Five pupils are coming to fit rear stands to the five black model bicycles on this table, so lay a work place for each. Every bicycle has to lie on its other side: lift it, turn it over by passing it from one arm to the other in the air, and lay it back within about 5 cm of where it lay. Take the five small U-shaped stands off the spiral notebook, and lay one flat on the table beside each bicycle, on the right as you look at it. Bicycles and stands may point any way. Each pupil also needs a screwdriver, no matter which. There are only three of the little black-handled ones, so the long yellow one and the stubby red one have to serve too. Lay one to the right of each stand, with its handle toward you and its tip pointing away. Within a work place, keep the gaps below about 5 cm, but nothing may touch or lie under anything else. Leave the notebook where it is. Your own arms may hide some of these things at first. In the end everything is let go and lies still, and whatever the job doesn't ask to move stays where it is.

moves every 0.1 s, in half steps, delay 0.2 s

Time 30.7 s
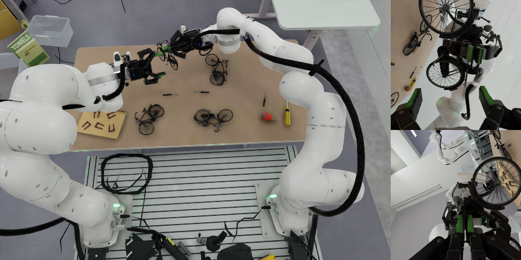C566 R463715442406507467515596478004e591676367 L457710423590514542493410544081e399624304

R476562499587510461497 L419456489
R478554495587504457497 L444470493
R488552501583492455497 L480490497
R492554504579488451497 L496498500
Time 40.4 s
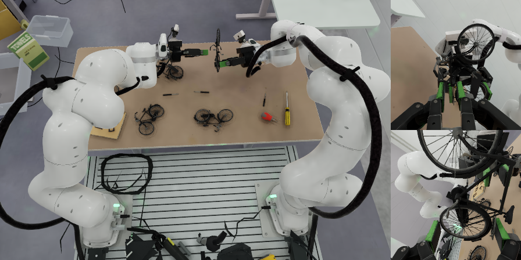C566 R520717425404499474482577562076e606646350 L513716444600505508509421440016e421651339

hold
L522500503498502502500
L544500505
L554502509
L548506507
L528504508
L520502507
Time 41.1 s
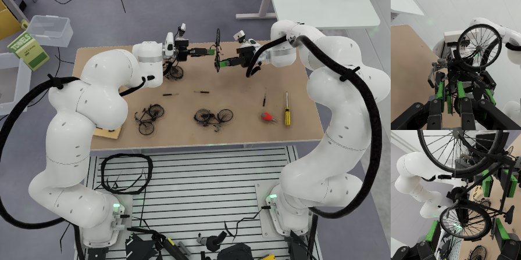C566 R520717425404499474482577562076e606646349 L523716444600506507509420440016e423653340

L512502505500502500484
L510502503500502500484
L504502502500500500486
L502502502500500500495
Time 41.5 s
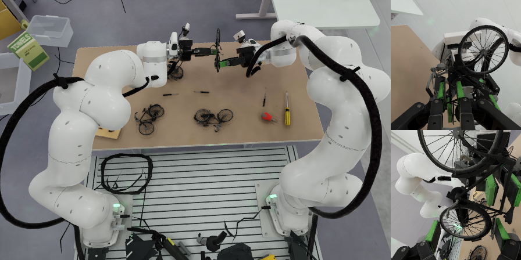C566 R520717425404499474482577562076e606646349 L525716445600505507508420440005e424654340

hold
hold
R502500500500502500514
R502500500500502500505
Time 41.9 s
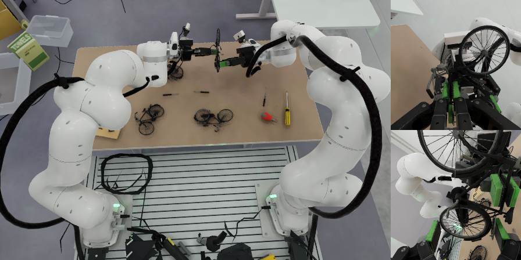C566 R520717425404499474482577562076e606646349 L525716445600505507508420440003e424655341

R502498500500500500505
R502498502
R520500507
R539502510
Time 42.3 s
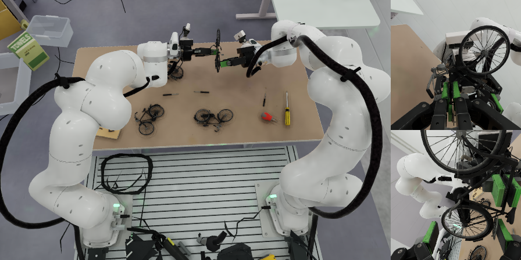C566 R520716425403499474483576562081e607646349 L525717445600506507508420440003e424655341

R575502517 L492516500498498506497
R595504520 L484532497495496514497
R601502512 L490548495488490537497
R598502502 L500548494483484553497
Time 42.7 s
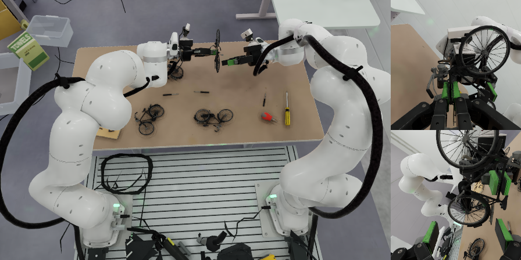C566 R536717429403499475483576562081e611647350 L523722445599514509517419443003e426653338

R569502490 L512536497482478561497
R547502485 L508538495482478559497
R515502487 L498538500482478559497
R502502494 L496532502484476559497
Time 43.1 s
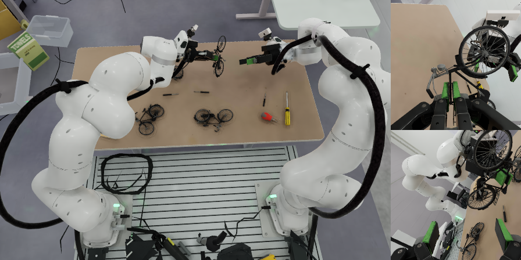C566 R550717427403498474482577562081e616647349 L524731444582555518557429459003e433650331

L498530504486474559497
L500534502486472559497
L496536504488472559497
L494534506490470560497
